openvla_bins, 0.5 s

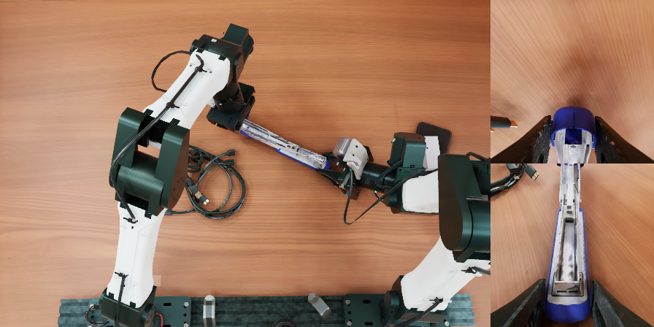R 175 2 918, -79 -23 57, 45 -85 28, 34. L -14 -90 932, 19 40 90, 45 -85 29, 30. Camera 888, -2 -32 -95

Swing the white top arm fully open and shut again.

128 128 128 128 128 128 0 155 127 81 129 127 128 75
